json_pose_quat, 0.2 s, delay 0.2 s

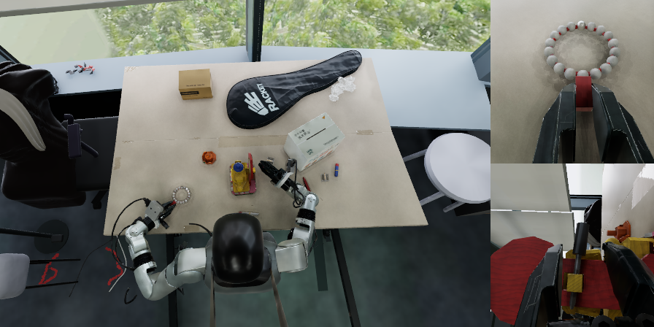R 328 -92 100, 67 73 13, 9 9 -99, 33. L 214 257 17, 65 -60 -47, -69 -73 -1, 11. Camera 3 -15 1039, 33 -2 -94, -6 -100 0
{"right": {"position": [0.328, -0.092, 0.100], "rotation": [0.700, -0.616, 0.239, -0.272], "gripper": 0.033}, "left": {"position": [0.214, 0.257, 0.017], "rotation": [0.187, 0.796, -0.318, 0.481], "gripper": 0.011}}

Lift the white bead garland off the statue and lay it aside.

{"right": {"position": [0.348, -0.084, 0.103], "rotation": [0.722, -0.594, 0.275, -0.224]}, "left": {"position": [0.208, 0.256, 0.011], "rotation": [0.191, 0.800, -0.320, 0.470], "gripper": 0.000}}
